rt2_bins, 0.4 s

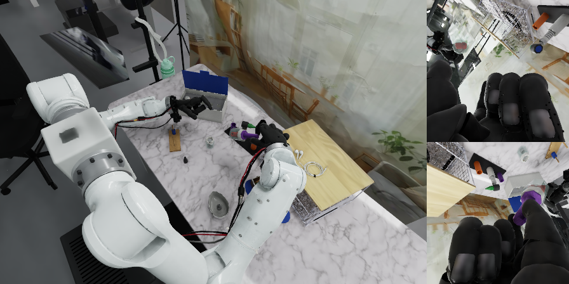R 464 -120 328, -19 84 -50, -97 -24 -4, 13, tips 8 -129 190, 20 -144 183, 11 -119 114, 15 -111 103, 21 -115 96. L 429 141 241, -3 -99 -10, 98 -4 17, 60, tips -48 119 204, -38 186 204, -11 118 119, -7 114 105, 2 117 92. Camera 42 -428 964, 37 47 -80, 79 -61 0

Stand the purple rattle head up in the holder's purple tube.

0 128 130 118 70 112 132 255 128 128 128 128 128 128 128 128 128 128 128 128 128 128 128 128 128 128 128 128 128 81 128 128 128 128 128 128 128 128 128 128 128 128 128 128 128
